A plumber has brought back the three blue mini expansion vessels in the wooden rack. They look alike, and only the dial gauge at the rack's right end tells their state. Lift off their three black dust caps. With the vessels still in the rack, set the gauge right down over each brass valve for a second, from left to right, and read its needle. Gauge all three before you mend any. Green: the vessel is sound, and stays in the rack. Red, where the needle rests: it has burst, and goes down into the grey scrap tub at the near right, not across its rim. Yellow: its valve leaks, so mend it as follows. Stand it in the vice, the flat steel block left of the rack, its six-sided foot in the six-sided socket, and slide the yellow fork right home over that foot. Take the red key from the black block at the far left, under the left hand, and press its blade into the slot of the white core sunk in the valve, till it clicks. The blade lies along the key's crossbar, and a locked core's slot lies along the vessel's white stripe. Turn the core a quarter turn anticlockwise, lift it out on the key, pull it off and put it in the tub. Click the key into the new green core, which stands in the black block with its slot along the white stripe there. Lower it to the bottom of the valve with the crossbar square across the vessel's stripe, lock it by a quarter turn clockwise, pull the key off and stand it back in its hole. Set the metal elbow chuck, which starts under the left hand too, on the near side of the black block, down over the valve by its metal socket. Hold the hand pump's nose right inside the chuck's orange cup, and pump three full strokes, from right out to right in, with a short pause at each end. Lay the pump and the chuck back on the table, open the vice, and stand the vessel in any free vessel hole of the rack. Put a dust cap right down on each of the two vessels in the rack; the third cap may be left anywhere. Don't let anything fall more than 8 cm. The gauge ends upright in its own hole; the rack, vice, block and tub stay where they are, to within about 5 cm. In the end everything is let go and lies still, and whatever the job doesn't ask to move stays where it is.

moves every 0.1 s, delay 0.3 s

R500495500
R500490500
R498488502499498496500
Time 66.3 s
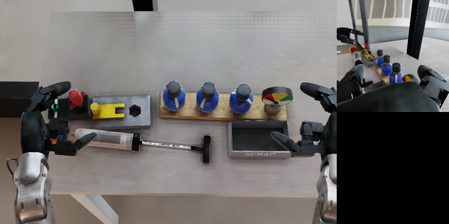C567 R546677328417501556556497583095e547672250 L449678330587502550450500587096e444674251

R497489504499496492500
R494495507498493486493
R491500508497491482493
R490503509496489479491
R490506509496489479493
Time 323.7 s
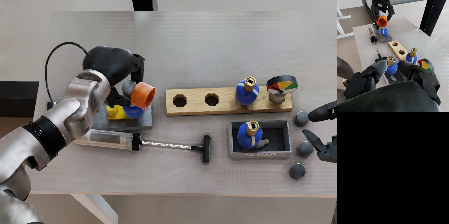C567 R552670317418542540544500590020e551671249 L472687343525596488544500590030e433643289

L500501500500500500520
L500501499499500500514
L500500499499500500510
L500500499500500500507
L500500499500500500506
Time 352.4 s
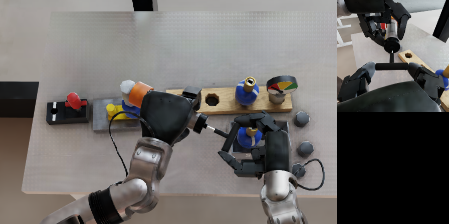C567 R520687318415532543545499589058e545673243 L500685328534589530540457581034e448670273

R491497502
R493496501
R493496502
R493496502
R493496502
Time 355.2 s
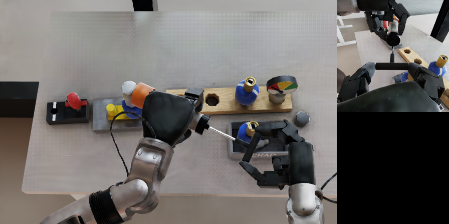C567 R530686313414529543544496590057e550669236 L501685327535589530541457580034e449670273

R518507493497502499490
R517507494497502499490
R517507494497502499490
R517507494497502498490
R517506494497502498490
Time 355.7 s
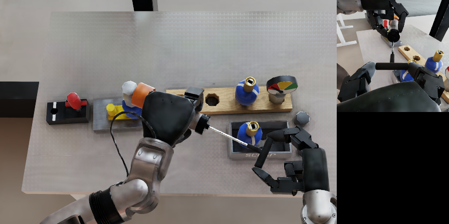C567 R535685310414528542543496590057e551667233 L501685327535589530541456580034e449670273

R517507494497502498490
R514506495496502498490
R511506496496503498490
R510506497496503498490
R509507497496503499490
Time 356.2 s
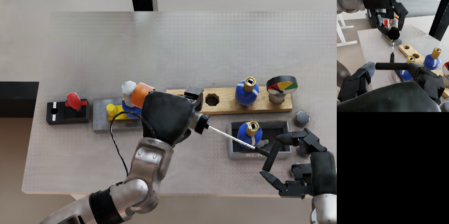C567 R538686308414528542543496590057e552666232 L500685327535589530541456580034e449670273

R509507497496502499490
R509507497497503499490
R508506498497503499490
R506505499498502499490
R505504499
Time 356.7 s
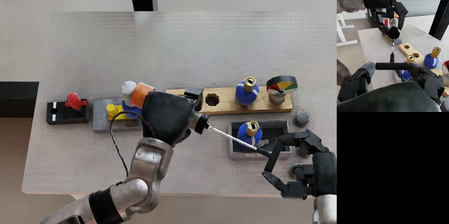C567 R539686308414528542543497590057e553666231 L500685327535589530541457580034e449670273

R504503500
R502501500
hold
hold
hold
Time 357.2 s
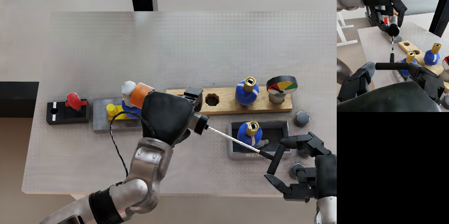C567 R540687307414530542544498590057e552666231 L500685327535589530541457581034e449670273

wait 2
R493500505
R484499509
R474498512
R464496513 L503499498
R460495514501497501490 L503499498
R461495514501497501490 L503499499
R471495509501497501490 L502499499
R474495507501496501490 L502500499
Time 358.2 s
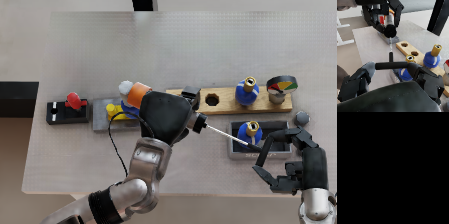C567 R534688312416532545547499588057e551668235 L499685328534589531539457581034e448670273

R475495507502496501490 L502499499
R474494508502496502490
R477494507502496502490
R480495505502496502490
R481495504502497502490
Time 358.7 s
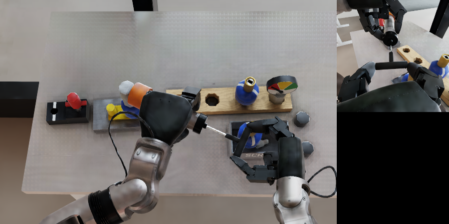C567 R525688316417533545547500588057e547671240 L499685328534589530540457581034e448670273

R482495504502497501490
R482495504502496501490
R483495504502496501490
R483495504502496502490
R485495503502497502490
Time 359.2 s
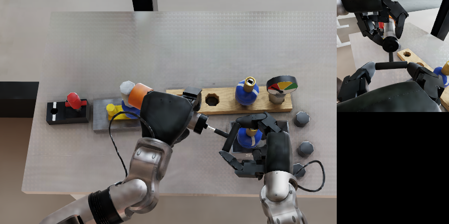C567 R521687318417532545547500588057e545673243 L500685327534589530540457581034e448670273

R488495502502497502490
R490495501502497501490
R490495501502496501490
R490495500502496501490
R491495500502496502490
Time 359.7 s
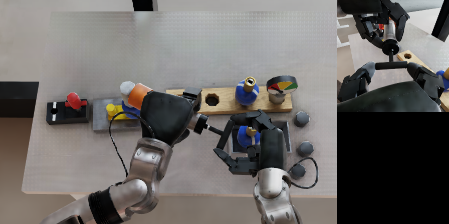C567 R519687319417532545547500588057e544673245 L500685327534589530540457581034e448670273

R492495500502497502490
R493495500502497502490
R494496500501498501490
R495497500
R496497500
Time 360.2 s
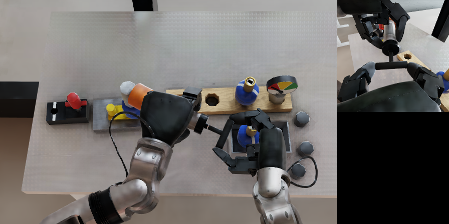C567 R518687320417532545547499588057e543673245 L500685327534589530540457581034e448670273

R497497499
R497497499
R497498500
R497499500
R498499500
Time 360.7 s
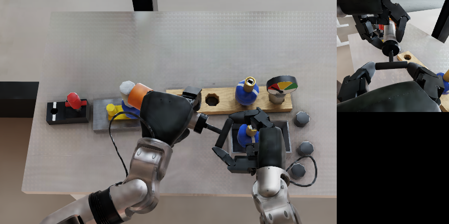C567 R518687320417533545547498588057e543673245 L500685328534589531540457581034e448670273

R498499500
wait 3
Le495492511
Le491483522
L501501499e490476529
R499501498 L500503498e493476527
R499502498 L501504497
R499502498 L500504497
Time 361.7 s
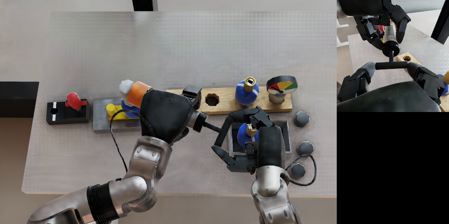C567 R518686320417532545547497588057e543673245 L500684328534589531541457580034e446667277

R499501498 L500502498
hold
hold
hold
hold
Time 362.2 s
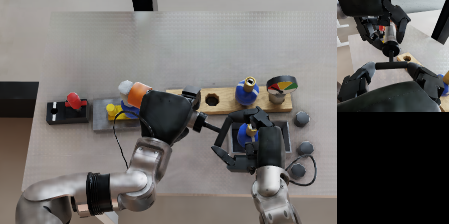C567 R518686320416532545546498589057e543673245 L499685328534589532540456580034e445661283

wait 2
R500501499500499501525
R500501499500499501525
R500501499500500500518
R511507502498505496512 L495499504501497501490
R511507502498505496509 L494498504502497501490
R508505501499503497507 L496498504502497500490
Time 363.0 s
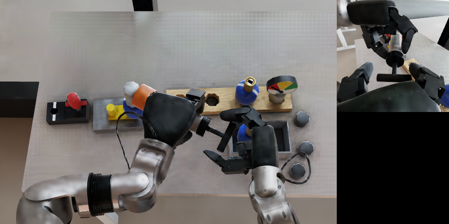C567 R513684319412527539540498591066e543674245 L501685326536589528542458580034e445661283

R506504500499502498506 L498498503
R503503500499501499505 L498498502
R502502500499501500505 L498499502
R508499496499500500505
R514495493500500500505
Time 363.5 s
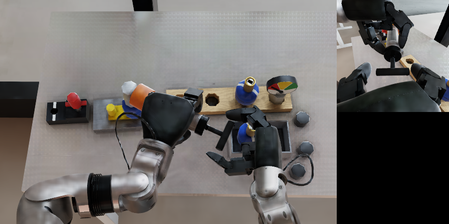C567 R516686320415530542544498590072e543673245 L500685327535589530540457581034e445662283

R521486489
R524477488
R525470490
R525466494501499500500
R530472498499499498500
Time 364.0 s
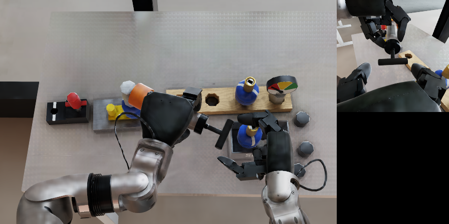C567 R522685317416532543545499589073e546672243 L500685327534589531540456581034e445662283

R536479501498500497500
R525488502
R524491503498500498500
R524494503498500498500
R528494504498500497500
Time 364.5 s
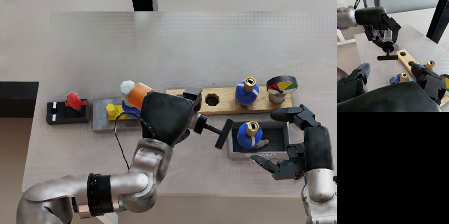C567 R535674315416535542545498589073e554668242 L500685327534589531540456581034e445662283

R524495504498500499500
R520495504
R513495502500500499500
R511495502
R510495502
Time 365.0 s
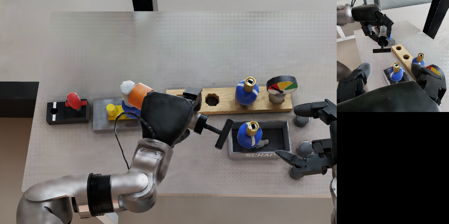C567 R544672316417539540544501590073e559665243 L500685327534589531540456581034e445662283

R511496502500500499500
R511496502
R511496502500500499500
R511496502
R508496502
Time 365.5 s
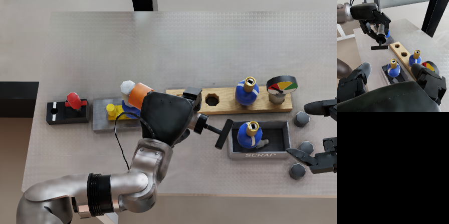C567 R549671316418541540544501590073e561663244 L500685327534589531540456581034e445662283

R505496502
R503496501
R503496501
R502496501
R502496501
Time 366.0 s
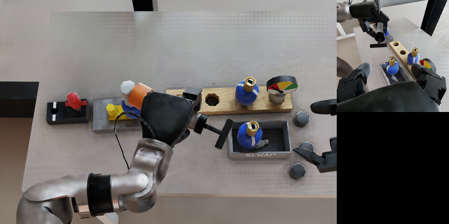C567 R551671317418542539544501590073e562662244 L500685327534589531540456581034e445662283

R502497501
hold
hold
hold
hold
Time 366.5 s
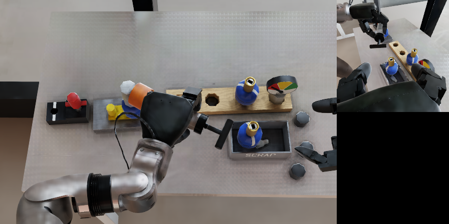C567 R551670317418541540544500590073e563662244 L500685327534589531540456581034e445662283

L507500496498500501490
L513500492495500502490
L518500489493500504490
L520501486492501504490
L518502486492499504490
L514503487492496504490
